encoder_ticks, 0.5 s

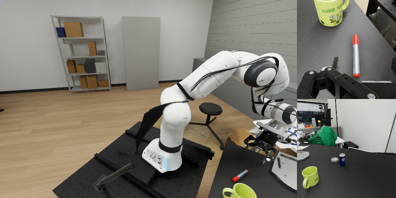R joints 33 45 10 -97 -20 92 -8, 379 253 113, -37 -67 -64, -88 48 0, 88. Camera 206 -524 720, -50 76 -42, 84 55 0
2425,2566,2165,950,1815,3100,1959,88

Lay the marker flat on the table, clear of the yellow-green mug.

2428,2570,2161,956,1815,3102,1959,88
